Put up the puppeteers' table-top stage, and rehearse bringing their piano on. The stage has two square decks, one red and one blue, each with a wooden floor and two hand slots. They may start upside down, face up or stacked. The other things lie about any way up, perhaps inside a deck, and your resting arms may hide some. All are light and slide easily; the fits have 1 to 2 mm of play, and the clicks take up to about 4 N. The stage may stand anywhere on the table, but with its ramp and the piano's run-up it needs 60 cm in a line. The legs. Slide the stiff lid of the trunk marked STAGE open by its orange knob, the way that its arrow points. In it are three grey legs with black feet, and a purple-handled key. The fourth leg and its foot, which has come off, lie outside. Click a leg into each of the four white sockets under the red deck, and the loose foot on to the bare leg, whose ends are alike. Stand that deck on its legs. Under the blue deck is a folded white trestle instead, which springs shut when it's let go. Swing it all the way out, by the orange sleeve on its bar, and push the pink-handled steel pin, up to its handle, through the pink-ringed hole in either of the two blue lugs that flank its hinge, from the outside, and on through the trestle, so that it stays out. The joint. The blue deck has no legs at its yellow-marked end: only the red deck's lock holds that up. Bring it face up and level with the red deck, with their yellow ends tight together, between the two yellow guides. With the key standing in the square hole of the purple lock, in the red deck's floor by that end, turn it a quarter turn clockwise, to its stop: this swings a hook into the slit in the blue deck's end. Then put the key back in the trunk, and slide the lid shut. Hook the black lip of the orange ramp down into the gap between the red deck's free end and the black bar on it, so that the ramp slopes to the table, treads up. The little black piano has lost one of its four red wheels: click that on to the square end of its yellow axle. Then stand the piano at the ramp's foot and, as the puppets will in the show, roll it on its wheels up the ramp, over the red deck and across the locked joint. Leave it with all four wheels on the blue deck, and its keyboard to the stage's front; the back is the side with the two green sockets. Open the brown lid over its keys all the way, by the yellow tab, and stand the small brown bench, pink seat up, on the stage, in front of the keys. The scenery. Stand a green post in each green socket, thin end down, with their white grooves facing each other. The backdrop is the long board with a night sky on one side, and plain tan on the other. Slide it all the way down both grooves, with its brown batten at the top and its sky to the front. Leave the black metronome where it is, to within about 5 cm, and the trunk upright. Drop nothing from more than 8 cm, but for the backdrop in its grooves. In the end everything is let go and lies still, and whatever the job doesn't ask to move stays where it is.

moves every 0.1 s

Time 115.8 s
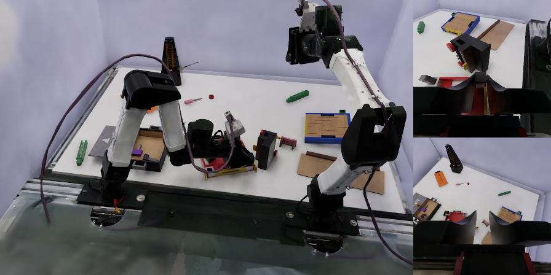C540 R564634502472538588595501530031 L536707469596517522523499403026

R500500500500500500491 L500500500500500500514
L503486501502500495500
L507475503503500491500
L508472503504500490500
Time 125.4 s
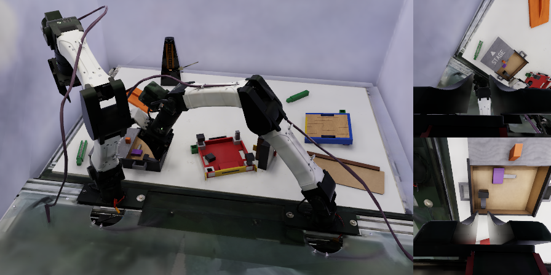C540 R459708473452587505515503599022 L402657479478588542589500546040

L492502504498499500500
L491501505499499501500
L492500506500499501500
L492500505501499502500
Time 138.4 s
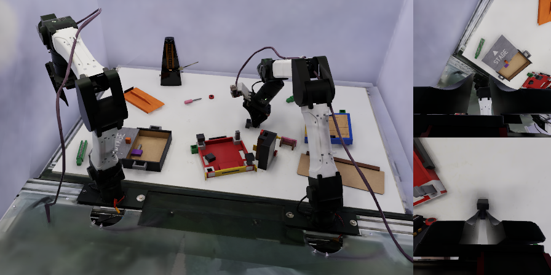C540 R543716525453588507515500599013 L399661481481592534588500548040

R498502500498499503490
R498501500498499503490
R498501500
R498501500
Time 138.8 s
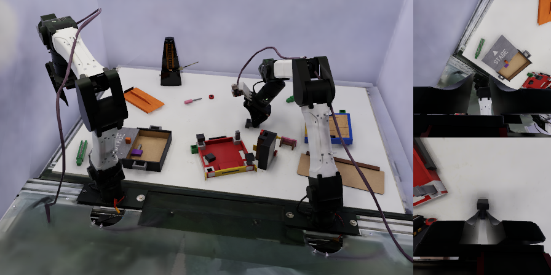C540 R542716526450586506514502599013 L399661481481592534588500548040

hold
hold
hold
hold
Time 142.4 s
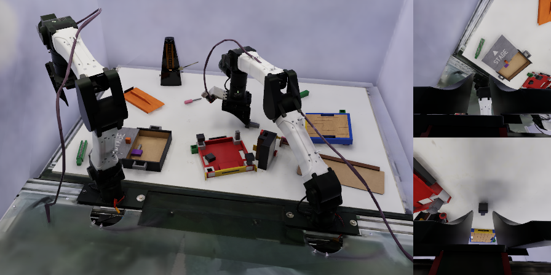C540 R535711526498600499512501599049 L399661481481592534588500548040

R505494500
R502496501
hold
hold
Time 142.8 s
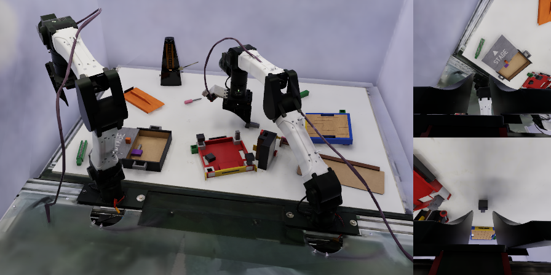C540 R536709526500600500513500599049 L399661481481592534588500548040

R500502500
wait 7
R504507501500501500500
R508512501500502500500
R508513501
R505507504
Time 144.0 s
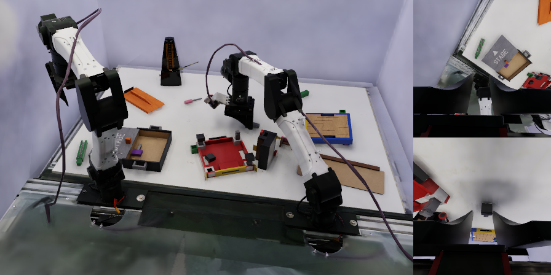C540 R538715524503600494515506599049 L399661481481592534588500548040

R499498509505501503500
R496496508506500503500
R496494507505500503500
R496496505505500502500
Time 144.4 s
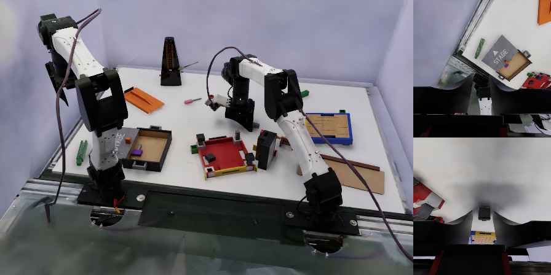C540 R539719525502600495515505599049 L399661481481592534588500548040

R497496505504500502500
R497497504504500502500
R497497504503500502500
R497497504503500502500
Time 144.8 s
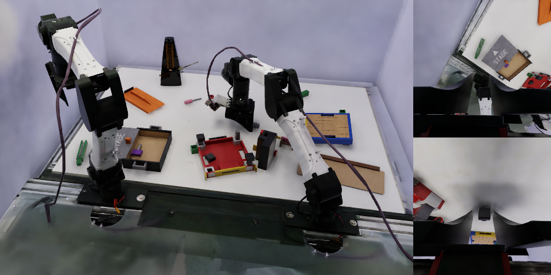C540 R539719525502600496515504599049 L399661481481592534588500548040

R497497504503500502500
R497497504503500502500
R497497504503500502500
R497497504503500502500
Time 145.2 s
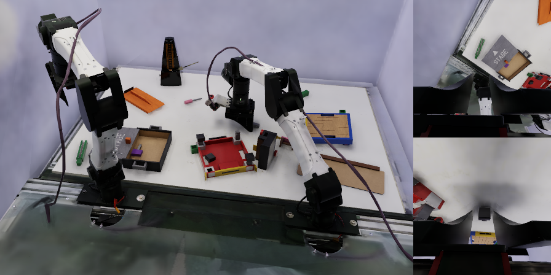C540 R539719525502600496515504599049 L399661481481592534588500548040

R497497504503500501500
R497497504
R497497503
R498497501
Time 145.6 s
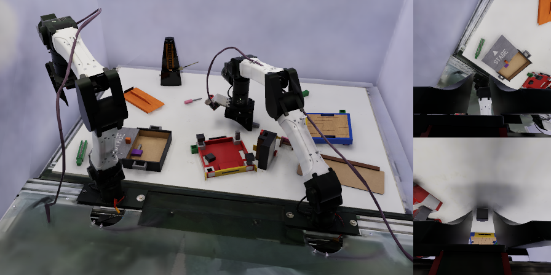C540 R538719526501600498515501599049 L399661481481592534588500548040

R499497499
R500497498
R500497498
R500497498
R500497498
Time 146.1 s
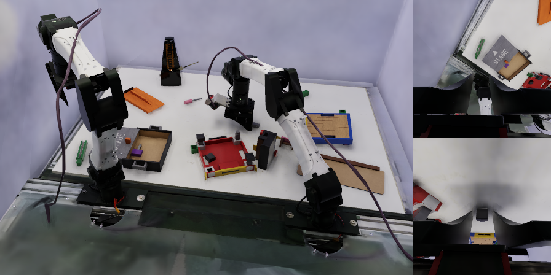C540 R538719527501600499515501599049 L399661481481592534588500548040

R500497498
R500497498
R501497499
R501497499
R500497499500500500460
R499497500500500501460
R500498500500500500472
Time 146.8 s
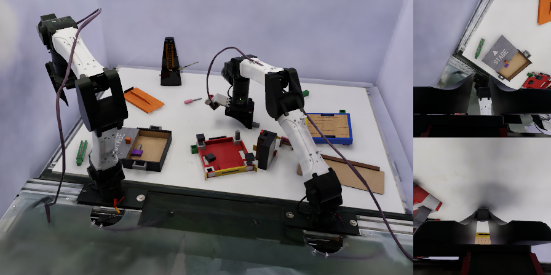C540 R538719527501600499516501599025 L399661481481592534588500548040

R501498500500500500485
R500498500500500500485
R500498500500500500485
R500498500
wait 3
R499498501
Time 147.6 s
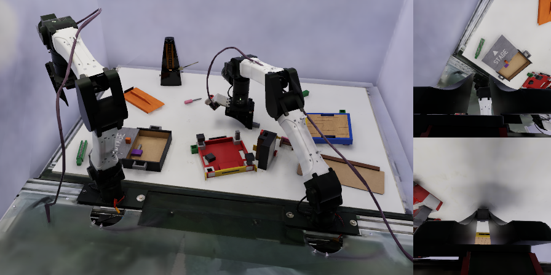C540 R538719526501600498516502599025 L399661481481592534588500548040

R499498501
R499498501
hold
hold
R500490501
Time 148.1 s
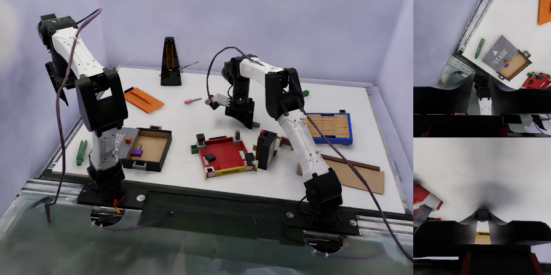C540 R538718526501600498516501599025 L399661481481592534588500548040

R500481501
R499473500506502499490
R498471497510503497490
R499473492515506495490
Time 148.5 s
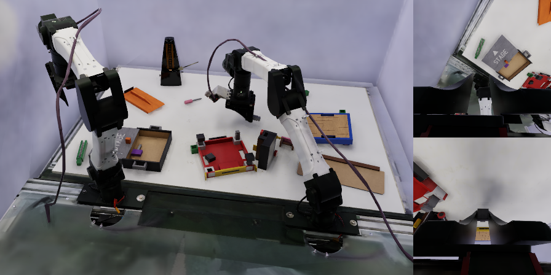C540 R538711526500600502517498599025 L399661481481592534588500548040

R496473494520508494490
R491478495525509496490
R488481496527511498490
R486486491528512501490
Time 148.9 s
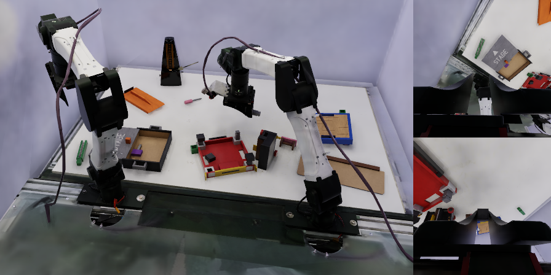C540 R536699519505597522522477595025 L399661481481592534588500548040

R483488488529514503490
R479491484529514506490
R476492482528514508490
R480496491523512508490
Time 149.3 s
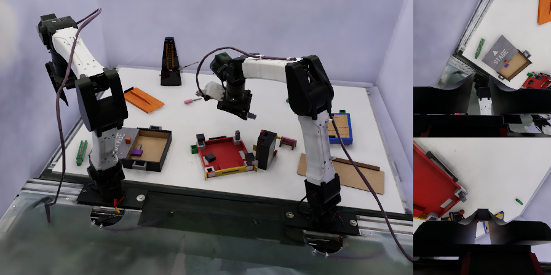C540 R531693508503590543530459586025 L399661481481592534588500548040

R480498489521512509490
R480500486521513510490
R484503484518512508490
R480502479519512510490
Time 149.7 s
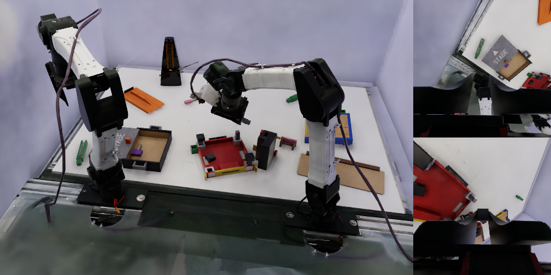C540 R526692501500584554538450578025 L399661481481592534588500548040

R478500479520512512490
R482502482518512512490
R481502479518512513490
R479501479518513515490
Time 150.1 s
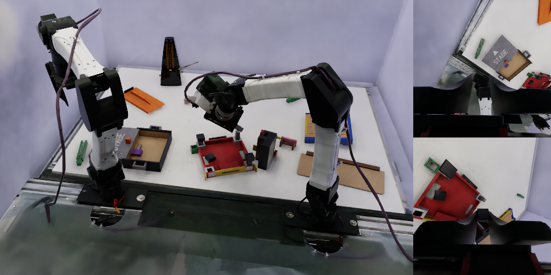C540 R520690491495576565548445569025 L399661481481592534588500548040

R484503481517513514490
R481503478517513516490
R482503477518514518490
R487504484515513515490
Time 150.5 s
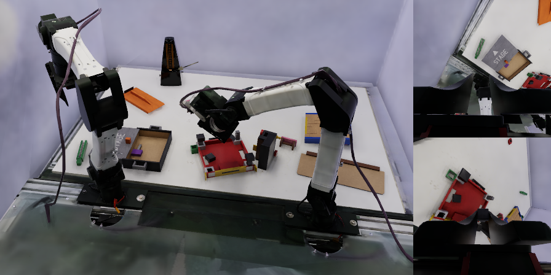C540 R514690481490567573559444559025 L399661481481592534588500548040

R485504482515512518490
R485503483516513520490
R486504480517514523490
R483504478517514525490
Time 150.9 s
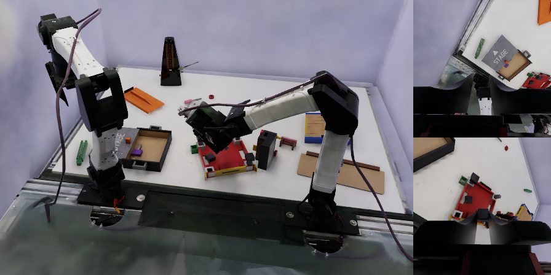C540 R508691471483556581571450549025 L399661481481592534588500548040

R486504483516514528490
R489504488516515529490
R493505492515514530490
R493504495514513531490
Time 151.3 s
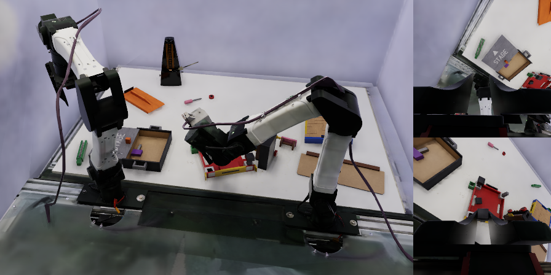C540 R504693464478543587585464539025 L399661481481592534588500548040

R495506498513513531490
R496505500512512532490
R497507502511511532490
R498511503509510531490
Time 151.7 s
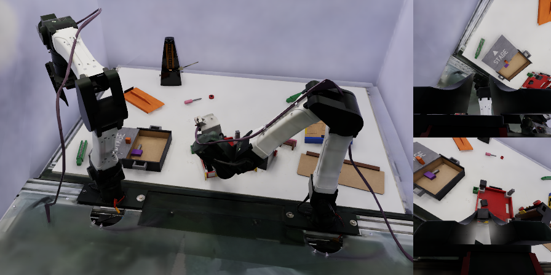C540 R503695463474530592594485532025 L399661481481592534588500548040

R499509504507509524490
R500511504506508516490
R501512503504506510490
R504516502504505506490
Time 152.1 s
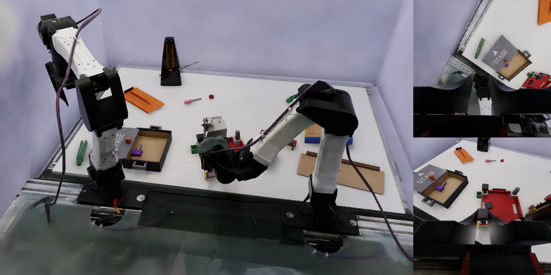C540 R501696463472523593596500528025 L399661481481592534588500548040

R507520501503505503490
R508522501503505501490
R508521501502505500490
R509519501502504500490
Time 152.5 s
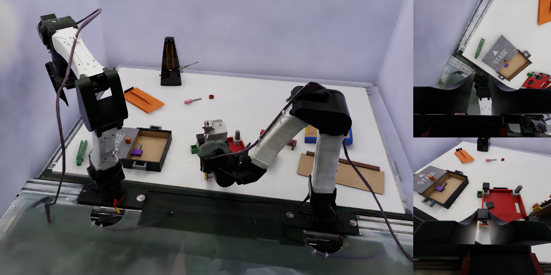C540 R501698463472522594596503528025 L399661481481592534588500548040

R510516501502504499490
R510515501502504499490
R509515501502504498490
R510515501502504498490
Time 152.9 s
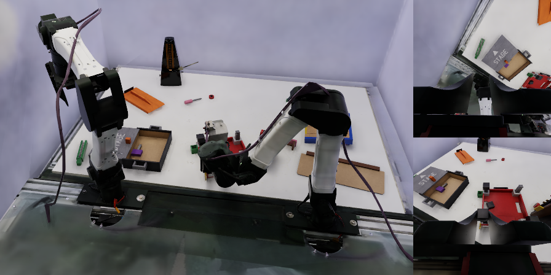C540 R501698463472521594596504528025 L399661481481592534588500548040

R510515501502504498490
R509513501502504498490
R505506500501503499490
R501500500
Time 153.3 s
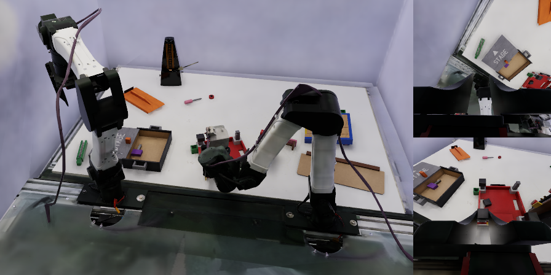C540 R503702464476521595597501525025 L399661481481592534588500548040

hold
hold
hold
hold
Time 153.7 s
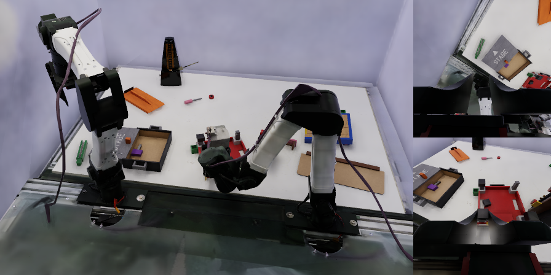C540 R503702464477520595597502524025 L399661481481592534588500548040

R498498501
R497498501499499501490
R497498501
R497498501
R497498501
R497498501
R497498501
R496498500
R496498500
R496498500
R497498500
hold
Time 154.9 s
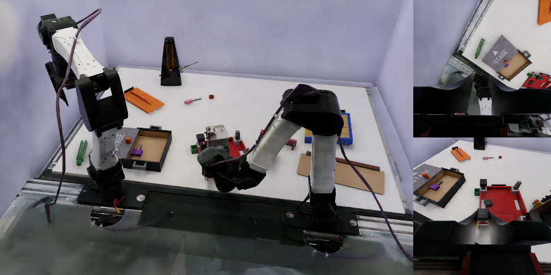C540 R502702463475521595597502525025 L399661481481592534588500548040

hold
hold
R501498501
R500498501
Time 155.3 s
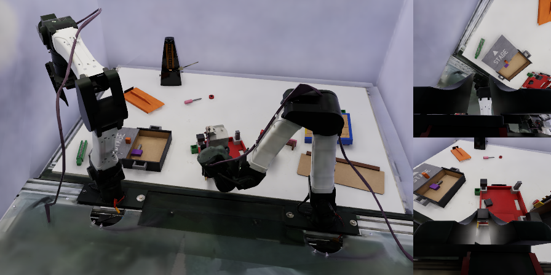C540 R502702463475521595597502525025 L399661481481592534588500548040

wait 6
R501500501
hold
hold
hold
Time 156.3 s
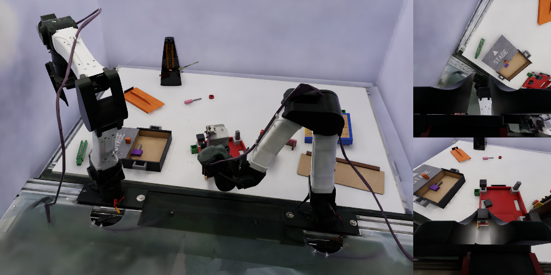C540 R502702464476521595597503524025 L399661481481592534588500548040

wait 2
R501502500500500499490
R501504500
R501505500
R501506500
R501507499
R502509500
R502510499
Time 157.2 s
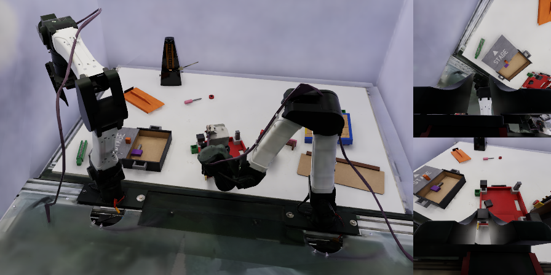C540 R502701464475520595597504524025 L399661481481592534588500548040

R502512499
R503513499499500497490
R504513499499500497490
R504512499499500497490
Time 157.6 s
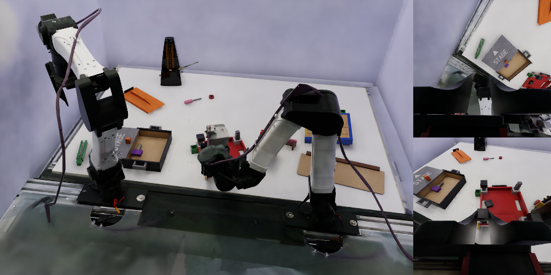C540 R502701464475520595597504524026 L399661481481592534588500548040

R504511499500500497490
R504512499500500496490
R504511499499500497490
R504511499499500497490
R504507499
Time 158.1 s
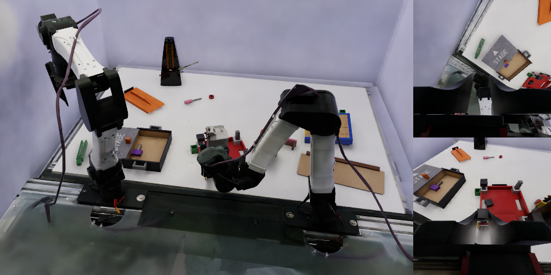C540 R502703464475520595597504524026 L399661481481592534588500548040

R504506499
R503505499
R501503500
hold
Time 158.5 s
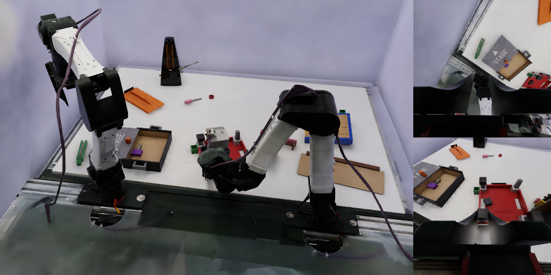C540 R503704464476521595597502524026 L399661481481592534588500548040

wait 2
R500504500
R500507500
R500507500
R500508499
R500507499
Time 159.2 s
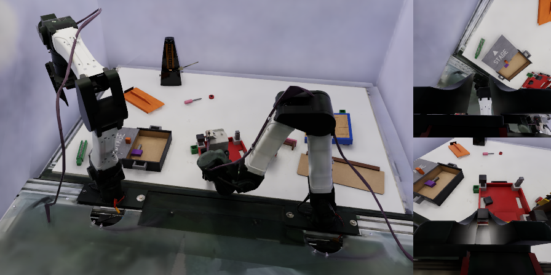C540 R503706464476522595597502524026 L399661481481592534588500548040

R500506499
R500507499
R500508499
R500506499
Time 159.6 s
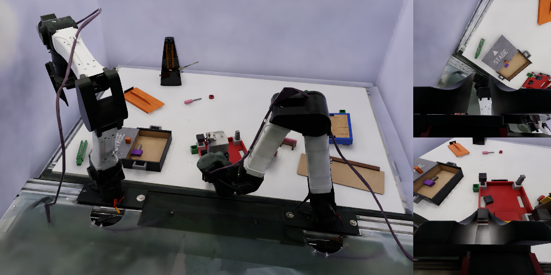C540 R503708464476521595597503524026 L399661481481592534588500548040

R500505499
R500505498
R500505498
R500505498
R500505498
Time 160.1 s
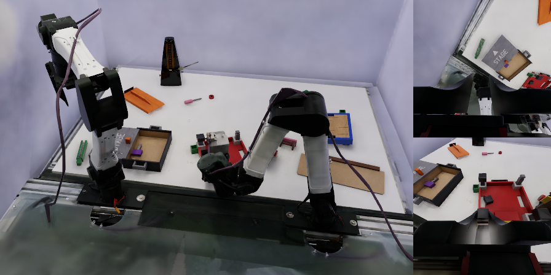C540 R502708464477520595597504523026 L399661481481592534588500548040

R500505498
R501505498499499497490
R501505499499499497490
R501505499499499497490
R501505499499499497490
R501505499
R502504499
R502504499
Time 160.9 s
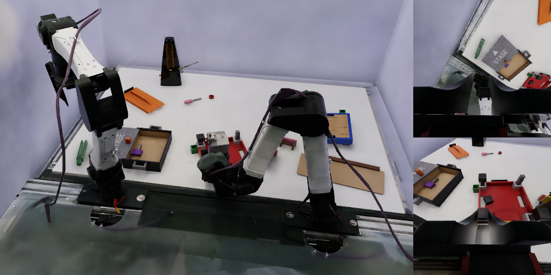C540 R502708464477520595597504523026 L399661481481592534588500548040

R501502500500500499516
R500500500500500500516
R501500500500500500514
R499492502501502503500
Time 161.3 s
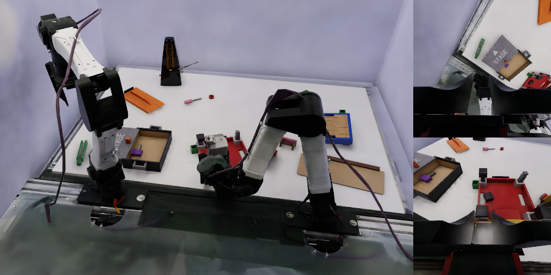C540 R503711464476523594597501525040 L399661481481592534588500548040

R498489502501502504500
R498489502501502504500
R500487493501502505500 L501500500498506501500
R501485484501502505500 L502501500497512501500
R505481474501502507500 L510504499496520501500
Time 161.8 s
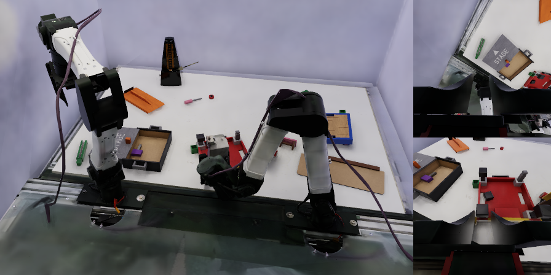C540 R503711462476523594597502525040 L399661481482592534589501546040

R508478467501503508500 L518507499495526501500
R512473478500507513500 L532512499495527500500
R516467493500511518500 L541518497494527500500
R514462505501514521500 L541518495495522499500
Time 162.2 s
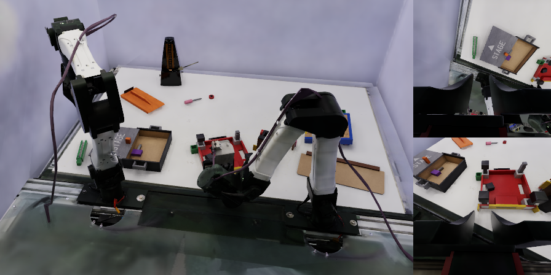C540 R505708452472526593596508526040 L408665482490594533598503520040

R513457515501515521500 L541517494496518500500
R515456523501516520500 L539517494497514501500
R515452529501517519500 L542521495496512501500
R509456524502514517500 L529515497498506501500
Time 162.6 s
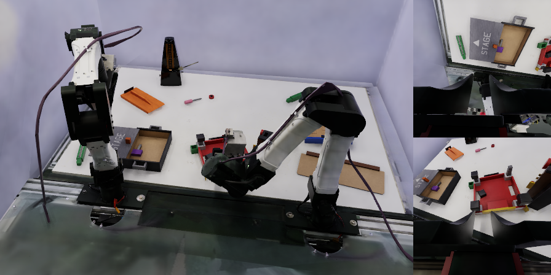C540 R510703456479526594597519516040 L420669480497595530600503500040

R509458526502512512500 L527514499499503501500
R512460529501510508500 L528515501500502501500
R517458536500511505500 L536519500500505501500
R510461529501508506500 L528515500501503501500
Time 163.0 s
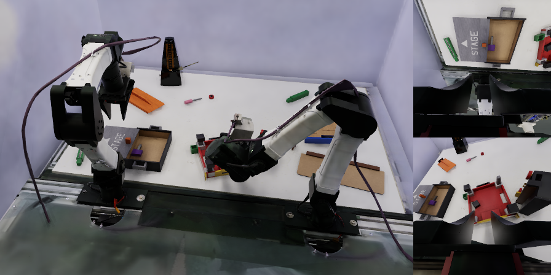C540 R516697464489528595597524504040 L431674479500596527599503489040

R510462527501506504500 L527514501501501501500
R514465527500505501500 L529515503501501501500
R520461533500507500500 L537519502501503501500
R514461527501506502500 L529516502
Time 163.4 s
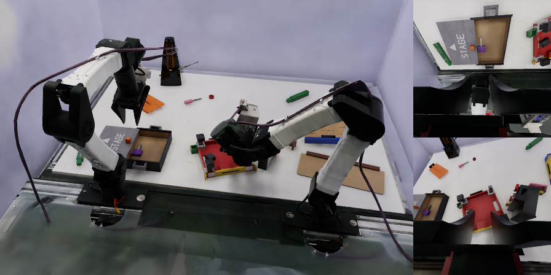C540 R523691473498531595597522495040 L443679479502596526598504479040

R514461524501504501500 L528518503500500501500
R518463524501504499500 L530518504500501501500
R525461529500505498500 L537522503499504501500
R519462524502505500500 L530518503
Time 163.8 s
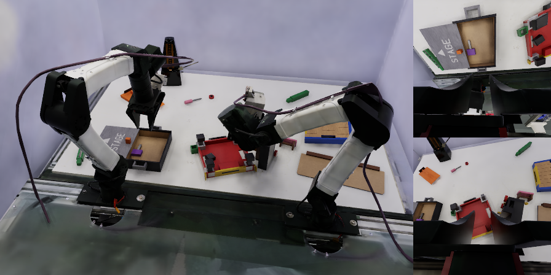C540 R530687480504535593598517489040 L453684478503597524596503472040

R520461521502503500500 L529517504500501501500
R523462519502503499500 L531517504501502501500
R530458523501504499500 L538521502500505501500
R524459520503504501500 L530518502
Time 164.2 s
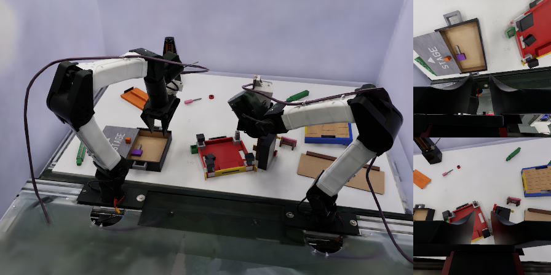C540 R538683485510539592598512484040 L463689478505598522594503465040

R523459517503503500500 L530517503501502500500
R526461515502502499500 L532517503501503500500
R533458517502504498500 L539520502500506501500
R527459515504504500500 L531516503500504501500
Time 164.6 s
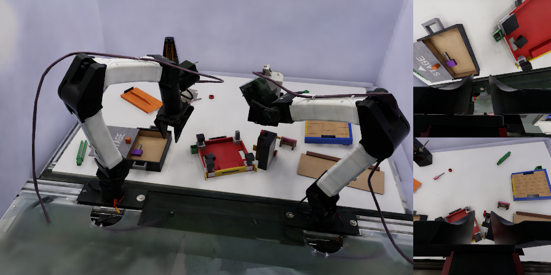C540 R547678489515542589598507480040 L473695477504598518591504458040

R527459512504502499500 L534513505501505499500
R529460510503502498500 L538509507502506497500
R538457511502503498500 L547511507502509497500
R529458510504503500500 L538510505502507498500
